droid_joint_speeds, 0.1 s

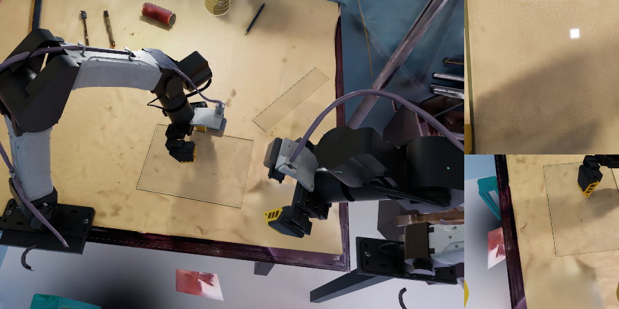R joints 84 64 64 -46 4 4, 38 -85 249, 12 69 -71, 98 -18 0, 93. L joints -43 115 74 -44 23 49, 228 97 22, -21 -33 -92, -98 8 19, 93. Camera -193 -21 820, 45 3 -89, 11 -99 2

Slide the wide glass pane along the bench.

[0.00, 0.00, 0.00, 0.00, 0.00, 0.00, 0.00, -0.21, -0.18, -0.26, 0.15, -0.02, -0.17, 0.00]
